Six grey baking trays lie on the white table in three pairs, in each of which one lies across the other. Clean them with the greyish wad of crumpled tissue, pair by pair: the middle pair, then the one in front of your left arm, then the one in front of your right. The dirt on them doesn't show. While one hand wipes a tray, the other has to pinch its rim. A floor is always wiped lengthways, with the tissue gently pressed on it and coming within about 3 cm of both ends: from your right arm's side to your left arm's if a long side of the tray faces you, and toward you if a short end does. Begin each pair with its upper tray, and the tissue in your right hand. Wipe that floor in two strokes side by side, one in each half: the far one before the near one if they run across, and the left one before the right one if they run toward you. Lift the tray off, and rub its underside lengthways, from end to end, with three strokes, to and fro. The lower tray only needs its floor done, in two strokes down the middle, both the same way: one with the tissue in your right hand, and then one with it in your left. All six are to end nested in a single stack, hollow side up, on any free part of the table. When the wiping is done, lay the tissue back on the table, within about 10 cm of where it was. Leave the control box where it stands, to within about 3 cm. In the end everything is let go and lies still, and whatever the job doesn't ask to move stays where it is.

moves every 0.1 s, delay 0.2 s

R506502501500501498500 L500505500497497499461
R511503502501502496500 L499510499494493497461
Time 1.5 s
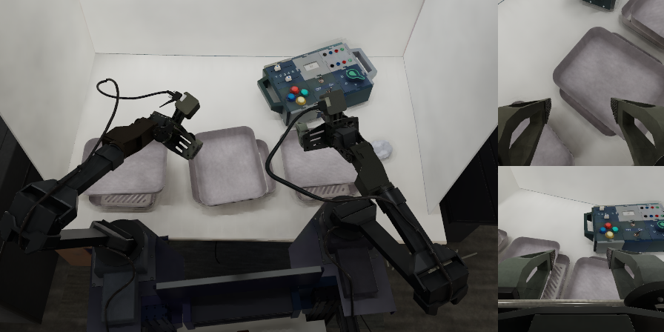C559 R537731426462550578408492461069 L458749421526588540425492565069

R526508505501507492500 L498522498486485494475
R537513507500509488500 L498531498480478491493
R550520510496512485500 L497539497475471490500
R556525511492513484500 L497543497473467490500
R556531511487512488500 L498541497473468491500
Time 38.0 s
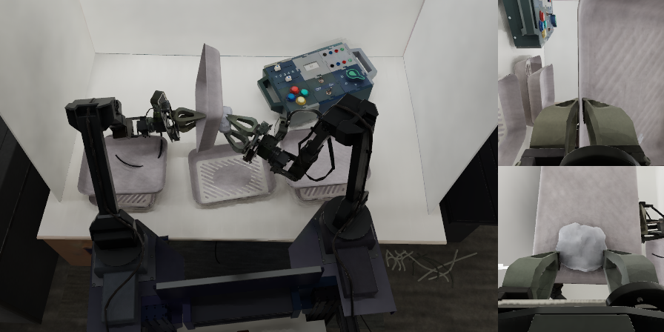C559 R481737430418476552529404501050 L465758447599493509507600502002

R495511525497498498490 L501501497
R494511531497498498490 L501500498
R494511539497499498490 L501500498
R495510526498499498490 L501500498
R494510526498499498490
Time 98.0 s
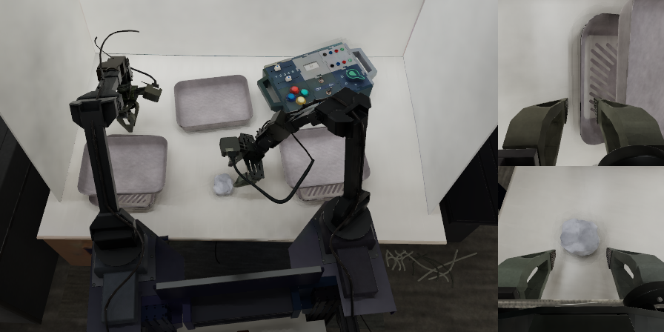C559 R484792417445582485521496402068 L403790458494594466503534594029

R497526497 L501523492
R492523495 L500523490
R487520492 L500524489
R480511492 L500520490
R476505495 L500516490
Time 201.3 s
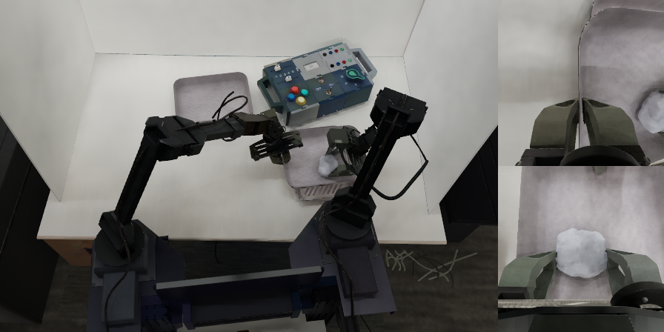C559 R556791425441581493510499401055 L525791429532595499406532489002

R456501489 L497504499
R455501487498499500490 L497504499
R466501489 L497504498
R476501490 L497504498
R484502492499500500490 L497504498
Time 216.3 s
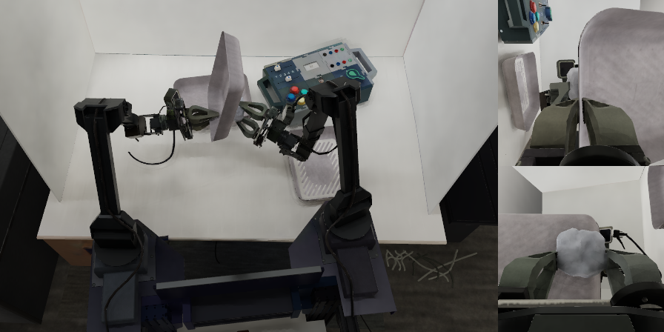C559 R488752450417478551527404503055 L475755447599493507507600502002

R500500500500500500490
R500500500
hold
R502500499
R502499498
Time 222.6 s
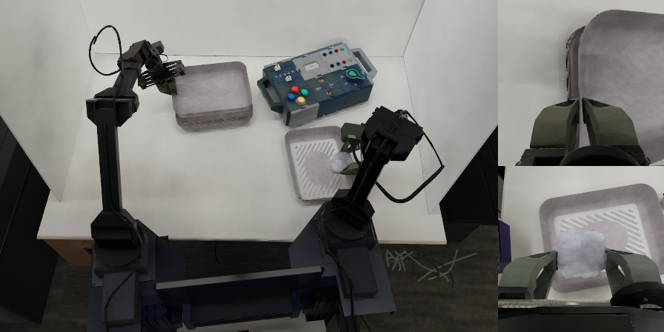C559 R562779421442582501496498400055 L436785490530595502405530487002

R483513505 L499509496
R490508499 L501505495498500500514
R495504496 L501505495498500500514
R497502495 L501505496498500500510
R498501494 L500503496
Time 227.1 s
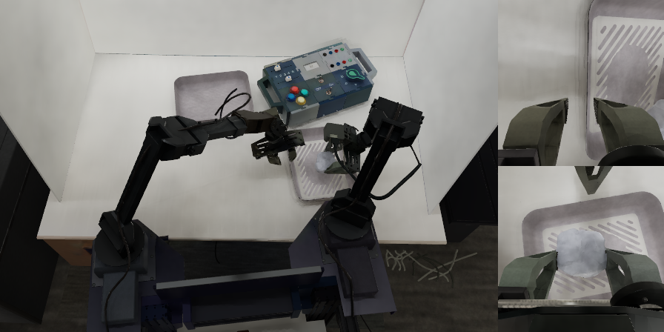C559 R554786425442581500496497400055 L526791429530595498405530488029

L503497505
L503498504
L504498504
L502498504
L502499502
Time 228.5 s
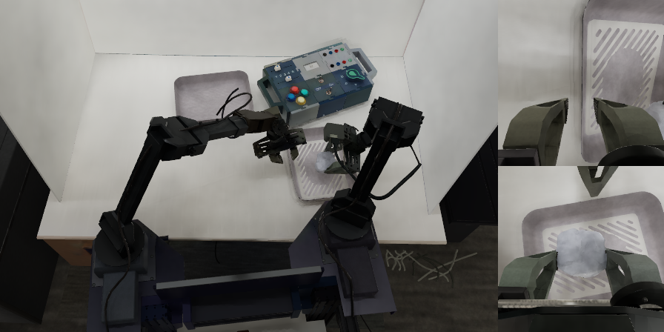C559 R554786425442581500496497400055 L527790430531595499406531487029

R493512544 L504523500
R490514552 L506524498
R490514553 L506523499
R492514545 L505519498
R493513538502500499490 L504514499
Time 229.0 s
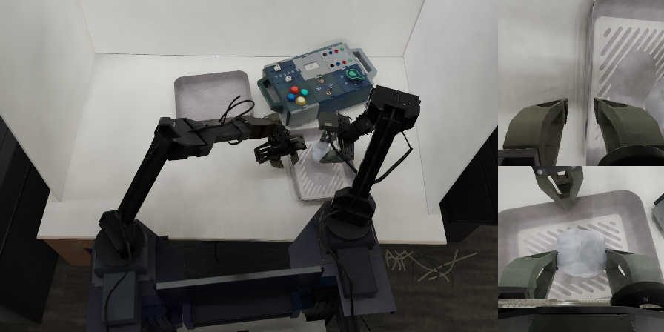C559 R551791439442581497497495400055 L528799431531595499406530486029

R496513527 L502507499
R497515519 L502503498
R498513513 L502500499500501500471
R499510510 L501501499500501500471
R498505508 L501500499500501500484
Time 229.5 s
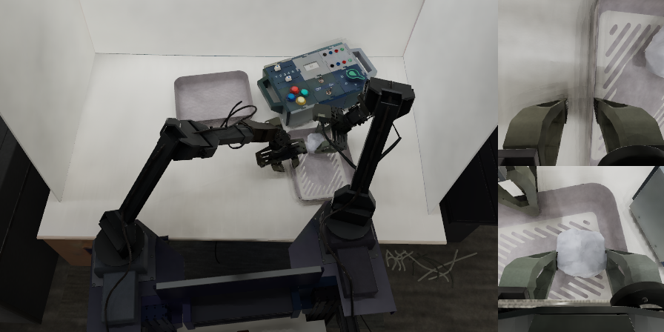C559 R549798450443582498496495400055 L529804431531595499406531486023

R498501506 L498502499
R499499505 L498502498
R499498505 L498502498
R499498505 L498502499
R499497505
R499498503 L499502499
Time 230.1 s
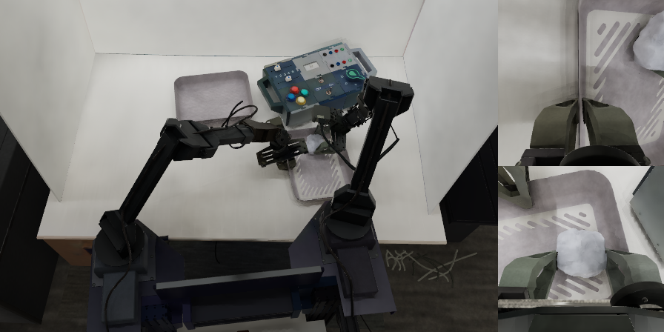C559 R549801451443582498496495400055 L530803431532595499406531487002

R499499502
R500499503
hold
L498501499
hold
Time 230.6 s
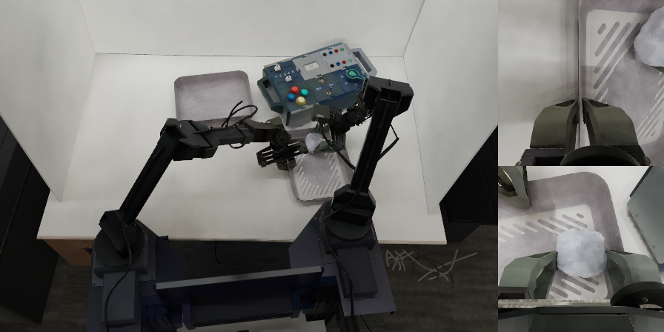C559 R549800452443582499497496400055 L530803431532595499406531487002

hold
L499502499
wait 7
R498505499501501500490
R496513498
R496513496
R497510494
R499508492498500501490
R498507489498498500490
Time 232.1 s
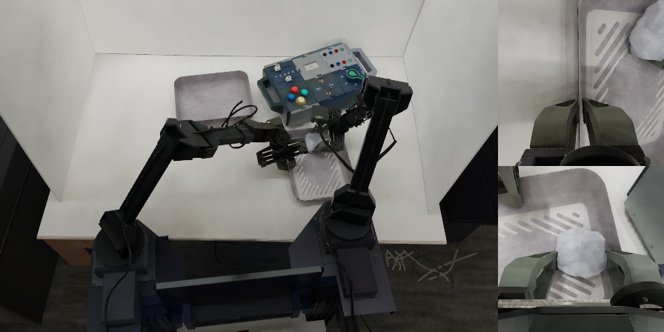C559 R548802453443582501496499400055 L530803431532595499406531487002

R500507473497494500490
R503506460497491500490
R503506462497492500490
R506505459497493499490
R507505454497493499490
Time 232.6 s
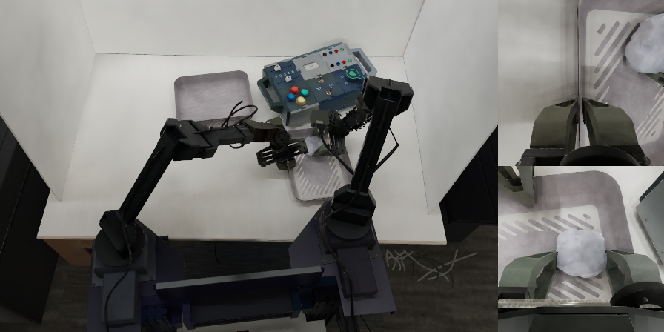C559 R548802448442581499502500400055 L530803431532595499406531487002

R508505450497493499490
R508505448497492499490
R508505448497492500490
R507505448497492500490
R506504447497492499490
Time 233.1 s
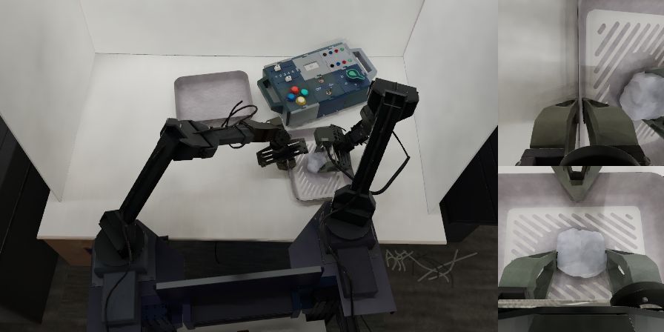C559 R550802433443581493513500401055 L530803431532595499406531487002

R506504446497490499490
R504504456496492500490
R503503466496493500490
R501502472497492500490
R500501479497494500490
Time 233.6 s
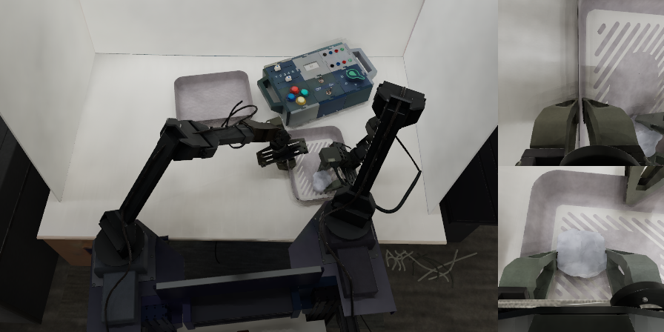C559 R553802417444582486524500403055 L530803431532595499406531487002

R501500485497497500490
R499491492
R498482496
R495477508
R494476518
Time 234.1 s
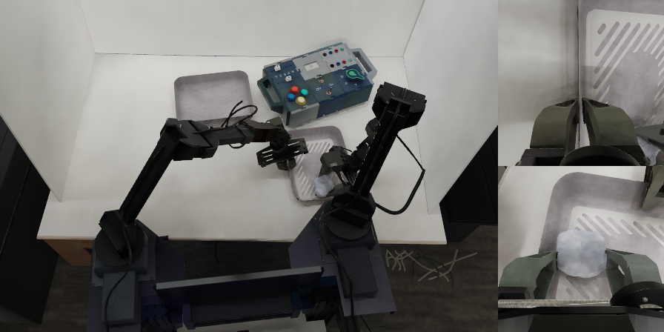C559 R554801413445582481530499405055 L530803431532595499406531487002

R495485515
R498494505
R500501498
R500502498
R500500500500500500490
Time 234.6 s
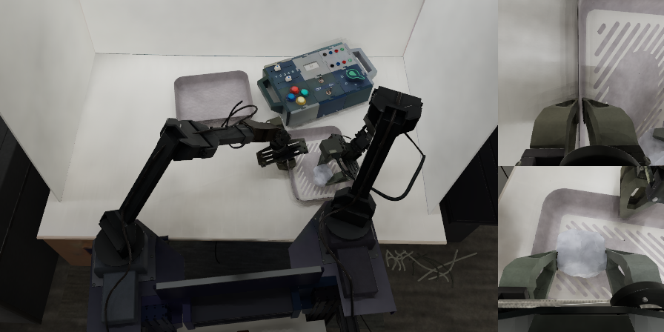C559 R552794418445581481531498405055 L530803431532595499406531487002

R500500500
hold
hold
R499500498
hold
R500500498
R499501498
R500501498
hold
R500501498
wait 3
R501501505500502500490
R501501511499503500490
R501505516499504499490
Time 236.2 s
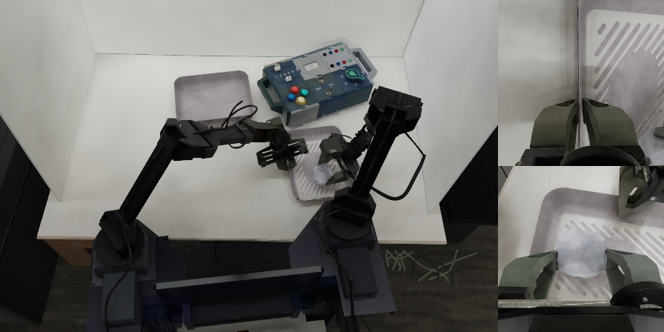C559 R552794418445581481531498405055 L530803431532595499406531487002

R501510517499504499490
R501515513
R501517509
R500515506
R500512504
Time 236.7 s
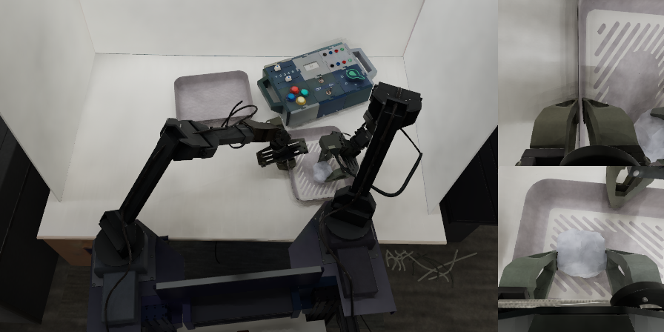C559 R553798423445581481526496404055 L530803431532595499406531487002

R500506504502500500515 L500500499500500500517
R500503503501500500515 L499501499500500500517
R500501502501499500512 L501499501501500499512
R501500503 L503496504
R500499503 L502496502
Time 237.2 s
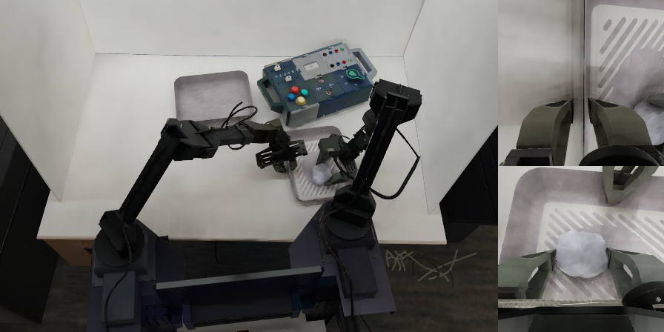C559 R553802423445581482526496403067 L529805430530595498405530487016

R500500503 L502496502
L502496503
R500499502 L500490502
L498483502
R506496503 L494471502
R511494504 L493459502
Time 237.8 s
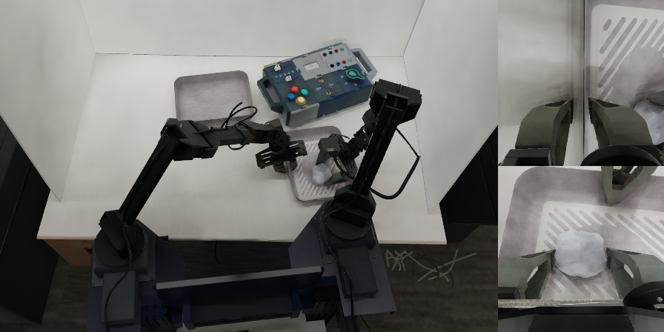C559 R553802424445581482526496404068 L529805429530595498405530487017

R518487505 L496454505504503497540
R522482506 L498457506505505496540
R519471505500503499500 L506468504509514495537
R515462504499503499500 L513477502511521494518
R513467504496509497462 L520483500516529493507
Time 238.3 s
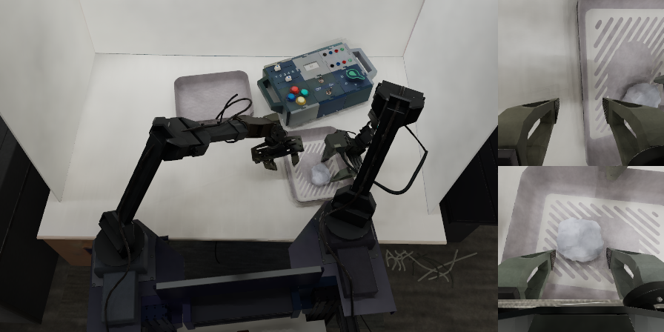C559 R558797425445581481527497404068 L525795428529596497405529494056

R513477505493515494462 L526484498519535492500
R515490507488525491475 L530484494521538492500
R516497509485532489493 L531485494522538492500
R518500510484538488500 L531485494523537493500
R518501511484540488500 L529487495523536493500
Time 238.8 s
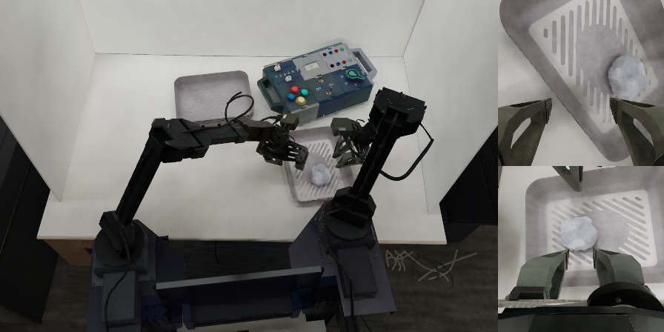C559 R563788428447583483504483402031 L532793426535594502418530549068

R519501512485541488500 L527489494522533494500
R519501511485541489500 L526491494520529495500
R520501512486541489500 L521494495516522497500
R520501512487542489500 L517495497514517497500
R519501511489539490500 L514494498510512497500
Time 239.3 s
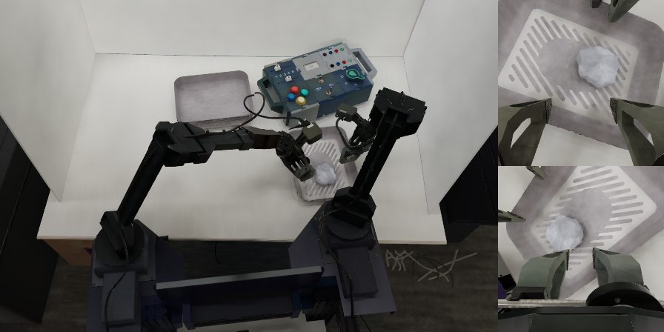C559 R569790432455589490442462428030 L541792424543590509459510591068

R517501510490535492500 L511492500507508497500
R515501509493529494500 L509492500504503497500
R513501508495524495500 L507493501502501497500
R511502506497517496500 L507493501
R508501505498511497500 L506494500
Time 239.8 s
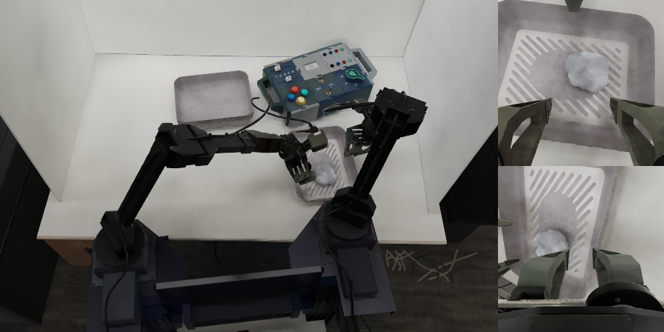C559 R575790435463593495410463476030 L544792423546588512474500597068

R506500503499506498500 L505495501
R506500503500503498500 L505493501
R505500503 L505494500
R504500503 L503496500
R504500503 L503496500
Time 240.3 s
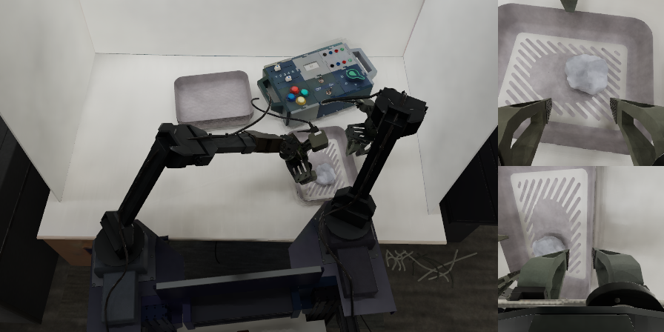C559 R577791436466594496407465489030 L544791423547588512474500597068

R503500501 L502495501
R502500501 L502496501
R502500502 L502496501
L502496501
L501497501
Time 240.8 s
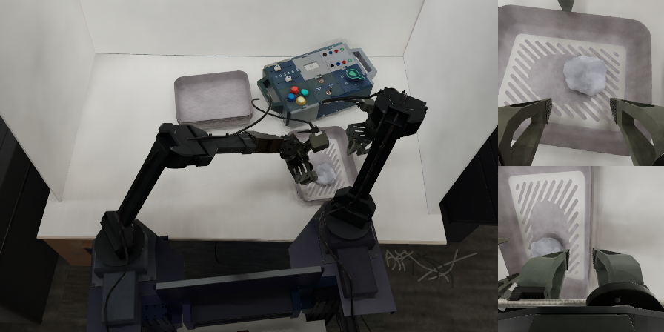C559 R578791437467594497406466489030 L545791422547587512474500597068

L501497501
L500498501
hold
L500498501
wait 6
R504499500
R508499501
R511499501
R510499500500499501500
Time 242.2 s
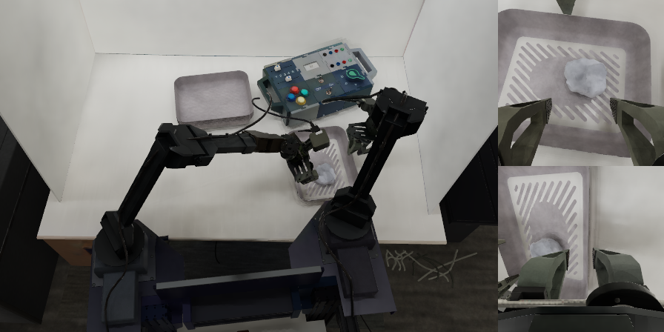C559 R579791437467594497406467490030 L545790423548587513474500597068

R505500500
hold
hold
hold
hold
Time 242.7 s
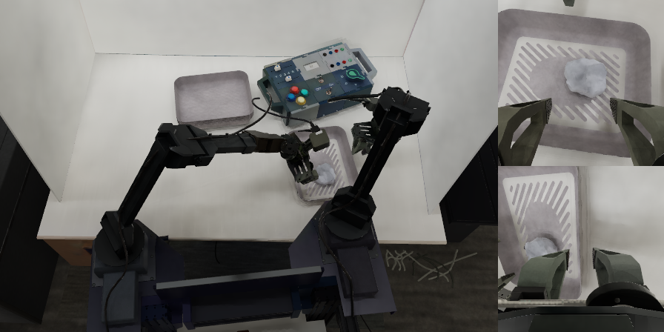C559 R582791437466594497406466490030 L545790423548587513474500597068

hold
hold
R498505500 L501507499
R496511500 L504512499
R493518499 L508520499
